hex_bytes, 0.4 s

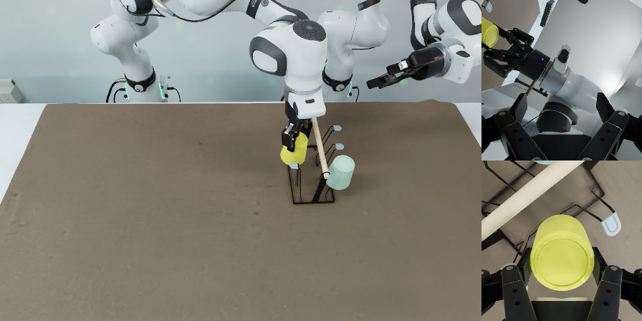R 170 710 587, 8 100 -6, -57 0 -82, 62. L 341 504 621, -94 6 -34, 11 -88 -47, 87. Camera 880, 1 81 59, 100 -1 0

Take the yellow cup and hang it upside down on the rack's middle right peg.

7C68078E18008037F9BF3800800800800800800000
